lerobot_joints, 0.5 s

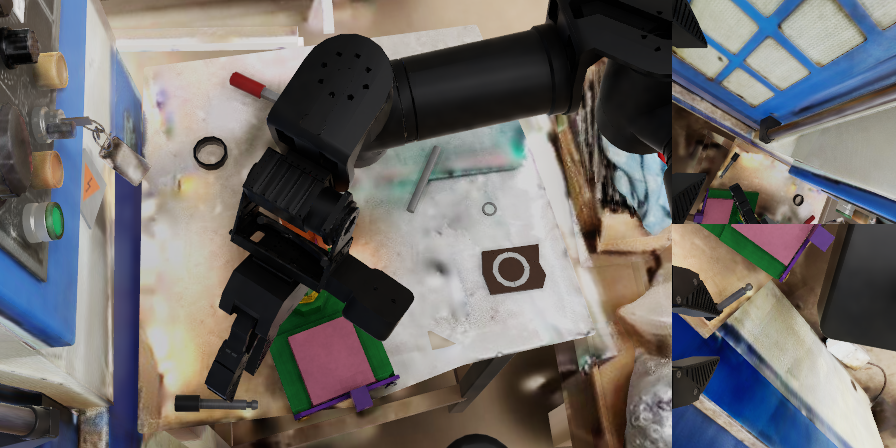R joints -85 -47 90 -100 12 -47 55, 365 -12 172, -7 49 -87, -20 85 50, 39. L joints 136 39 -172 -118 -164 69 48, 265 234 528, 54 -9 -84, -16 -99 0, 108. Camera 169 35 1039, 26 -26 -93, -71 -71 0
{"right_j1.pos": -84.5, "right_j2.pos": -46.9, "right_j3.pos": 89.9, "right_j4.pos": -100.2, "right_j5.pos": 12.2, "right_j6.pos": -47.0, "right_j7.pos": 55.4, "right_grip.pos": 36, "left_j1.pos": 136.2, "left_j2.pos": 38.7, "left_j3.pos": -171.7, "left_j4.pos": -118.4, "left_j5.pos": -163.9, "left_j6.pos": 69.0, "left_j7.pos": 48.0, "left_grip.pos": 100}

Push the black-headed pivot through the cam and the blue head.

{"right_j1.pos": -83.9, "right_j2.pos": -32.7, "right_j3.pos": 91.0, "right_j4.pos": -92.4, "right_j5.pos": 29.6, "right_j6.pos": -53.2, "right_j7.pos": 56.3, "right_grip.pos": 37, "left_j1.pos": 136.2, "left_j2.pos": 38.7, "left_j3.pos": -171.7, "left_j4.pos": -118.4, "left_j5.pos": -163.9, "left_j6.pos": 69.0, "left_j7.pos": 48.0, "left_grip.pos": 100}
